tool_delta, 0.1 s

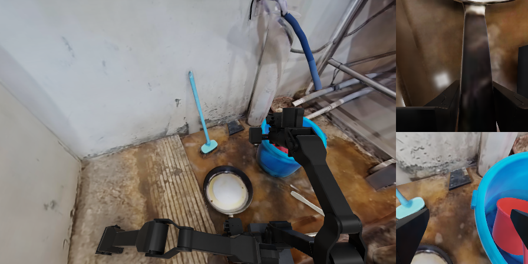R 284 520 448, -4 65 76, 100 1 5, 86. L 148 792 111, 5 94 35, 100 -7 4, 24. Camera 796, 0 76 65, 100 0 0

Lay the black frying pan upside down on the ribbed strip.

R500500500 L510500477500500500476
